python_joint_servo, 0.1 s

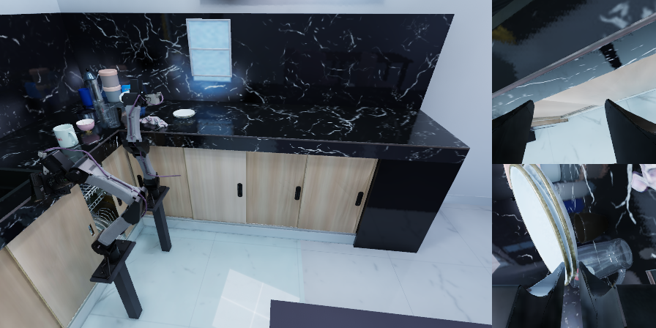R joints -82 75 139 -85 -18 80, 113 -432 164, 43 -84 -34, -20 28 -94, 13. L joints 6 44 83 -66 8 33, 186 246 -6, 89 -4 -45, -25 -87 -43, 73. Camera -712 956 649, 10 -85 -52, -99 -12 0
right.servo_j([-1.438, 1.313, 2.427, -1.480, -0.318, 1.403])
right.gripper.move(0.013)
left.servo_j([0.112, 0.769, 1.446, -1.152, 0.138, 0.569])
left.gripper.move(0.073)

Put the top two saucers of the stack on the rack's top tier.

right.servo_j([-1.349, 1.287, 2.383, -1.468, -0.385, 1.361])
right.gripper.move(0.000)
left.servo_j([0.019, 0.781, 1.500, -1.125, 0.061, 0.647])
